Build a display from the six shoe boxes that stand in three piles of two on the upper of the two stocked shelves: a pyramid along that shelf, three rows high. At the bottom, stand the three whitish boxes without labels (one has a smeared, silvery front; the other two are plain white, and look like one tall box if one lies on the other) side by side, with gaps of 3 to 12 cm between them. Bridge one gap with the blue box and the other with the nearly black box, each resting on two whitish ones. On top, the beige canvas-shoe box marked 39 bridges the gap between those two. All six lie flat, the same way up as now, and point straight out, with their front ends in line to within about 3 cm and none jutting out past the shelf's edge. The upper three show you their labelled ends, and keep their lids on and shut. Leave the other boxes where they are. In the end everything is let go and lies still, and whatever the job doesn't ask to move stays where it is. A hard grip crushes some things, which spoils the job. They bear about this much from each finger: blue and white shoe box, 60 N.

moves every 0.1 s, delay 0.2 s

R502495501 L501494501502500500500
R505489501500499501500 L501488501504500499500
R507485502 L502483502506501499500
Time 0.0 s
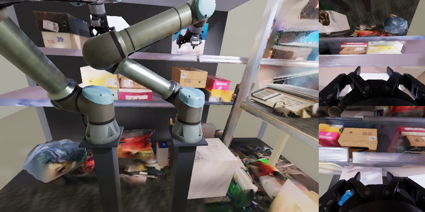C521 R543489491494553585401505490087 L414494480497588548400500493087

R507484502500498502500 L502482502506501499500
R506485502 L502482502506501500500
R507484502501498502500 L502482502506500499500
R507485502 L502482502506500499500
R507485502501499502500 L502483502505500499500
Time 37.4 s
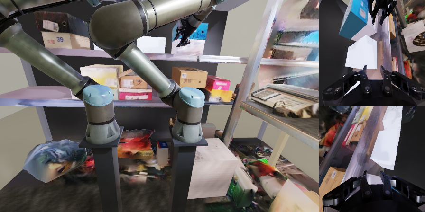C521 R528482493463554575464417542047 L465470481526566570510571430047

R515494501502494498500 L507488496
R515494501501494498500 L506488497499501498500
R515495502501495499500 L507490497
R515495502500496500500 L508491499500501497500
R516495502500496501500 L510493499
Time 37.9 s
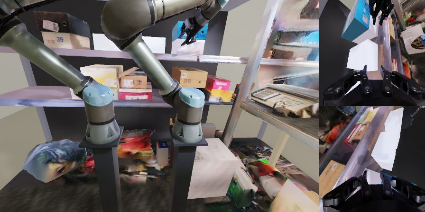C521 R535479494457554573458417537047 L467465479528566569511570429047

R516495501501496502500 L510493500500502497500
R516495501501496502500 L510493500501501497500
R516495501501497502500 L510493500501502497500
R516494502500496501500 L509492499501501497500
R515496502500497501500 L508493499
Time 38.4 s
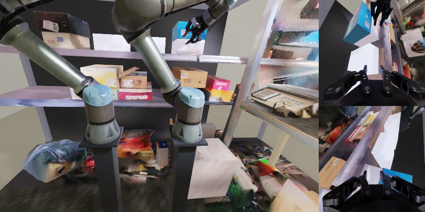C521 R542477494452552570457416533047 L471461479532565569512570429047

R515495501500497502500 L511495501501502497500
R515496501500498503500 L513497502501502497500
R516495501499498504500 L514499503502503496500
R516495501499499504500 L513499503502502496500
R516495501499499504500 L514499503502503496500
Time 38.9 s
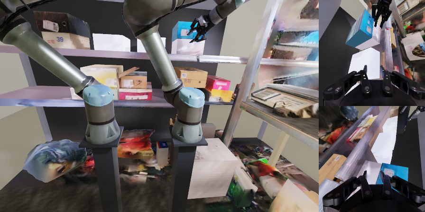C521 R548475495447551568458415531047 L476459479537562569514570430047

R516495501500499504500 L514499503501503496500
R516495501499499504500 L514499503501503497500
R515495501499499504500 L513499503502503497500
R515495501499499504500 L514500503503503497500
R515496501500499505500 L516502504503504496500
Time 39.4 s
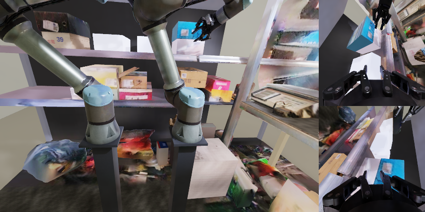C521 R555472495443548567463413532047 L482458481544558569515571431047

R516495501500499505500 L517502505503504496500
R515496501499499505500 L517502505503504497500
R515495501499500504500 L516502504503504497500
R515496501499500504500 L516502505503504497500
R514495501500500504500 L516502505503504497500
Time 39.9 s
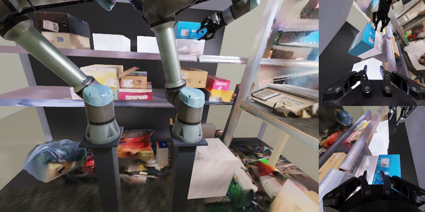C521 R562470496439545565469411532047 L489458483551552569515573434047

R514496501500499504500 L516502505503504498500
R513496501500499504500 L516503504504504498500
R513496501500499503500 L516503505504504498500
R512496501500500503500 L516503505504504498500
R513496501500500503500 L517502505504504499500
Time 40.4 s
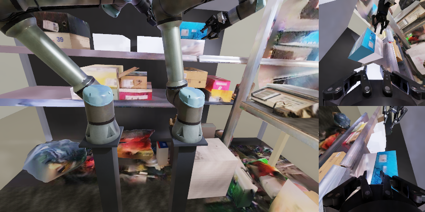C521 R568468496436541564474409533047 L496458485557546568514576437047

R513496502500500503500 L516503505504504499500
R513496502500500503500 L516503505504505499500
R511497502500500503500 L516503505505505499500
R511497501500500504500 L516502505505504500500
R511497502500500504500 L516503505505504500500
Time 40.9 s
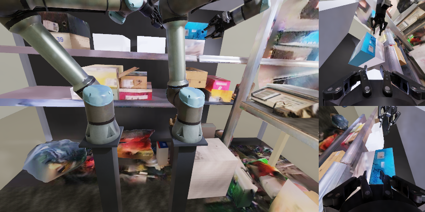C521 R574466497434539564478408533047 L503459487563540567512580441047

R511496502499501504500 L516503505505504500500
R511497502499501503500 L516503505505504500500
R510497501499501503500 L516503505505504500500
R510497501500501503500 L515503504505504500500
R507498501 L510503503504503500500
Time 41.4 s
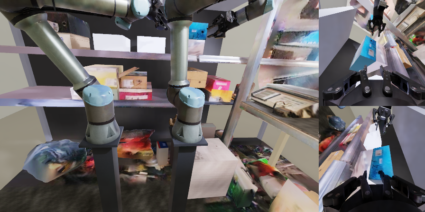C521 R578465498432536564483407534047 L510460489567534566509584447047

R506498501499501503500 L508502502503502501500
R505499501498501503500 L509502502503502501500
R506498501498501504500 L511502503504502501500
R506499501498501503500 L510501502504502500500
R505498501499501503500 L509502502503502501500
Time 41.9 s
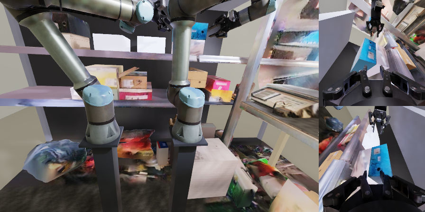C521 R581464498431534565488407535047 L515460491569531565506587452047

R504499501499501503500 L508502502502502501500
R504499501499501502500 L508502502502502501500
R504499501499501502500 L506501502503501500500
R504499500 L505500501
R503499500499501502500 L505502501502501500500
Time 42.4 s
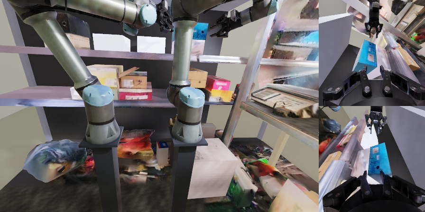C521 R583463499431532565492408537047 L518461492571529564504590456047

R503499500 L505501501
R503499500499501502500 L505501501502502501500
R503500500 L503501501
R503500501 L503500501
R502500501499500501500 L503500501501500500500
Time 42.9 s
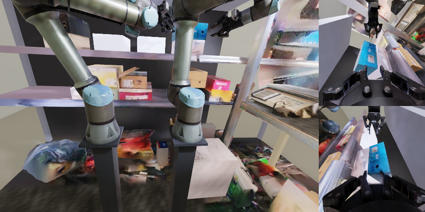C521 R584463499431532565494408539047 L521461492572527564503591458047

R502499501 L503500501
L503500500
R501500500500501501500 L502501500501501500500
R501500500 L503501500
R502500500499501502500 L503501501
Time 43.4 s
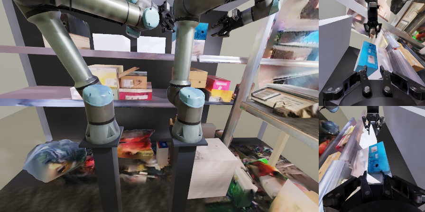C521 R585462499431531565495408539047 L522461493572526564503591459047

L503502501501501500500
R502499500 L503501501
L503500500502501500500
R502500501499501501500 L503501501
L502500500
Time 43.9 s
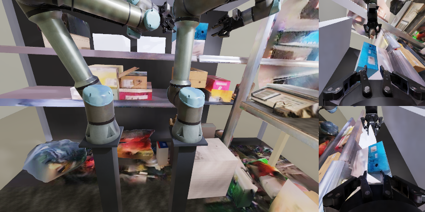C521 R586462499431531565497409540047 L523462493573525564502592461047

hold
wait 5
R499500504 L500501506
R499499509 L500501512501500501500
R498499513 L500501517
R498500514501499501500 L500500517
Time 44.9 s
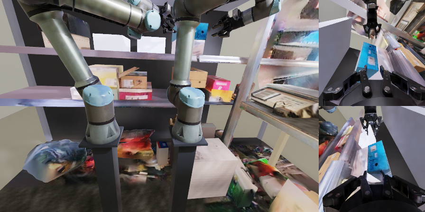C521 R586462500431531566498409541047 L524462494573525564502592462047

R498500514 L499500517500499500500
R498500514 L499500518
R498500513 L500501517
R498500512 L500501517
R499500513 L500501516500499500500
